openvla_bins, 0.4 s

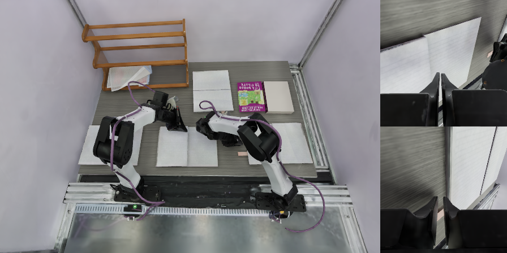R 236 77 998, 73 8 68, 66 -35 -66, 7. L -25 10 1004, 67 19 72, 73 -32 -60, 0. Camera 949, -5 -47 -88

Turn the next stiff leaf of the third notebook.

132 132 133 126 129 127 17 128 128 128 128 128 128 0
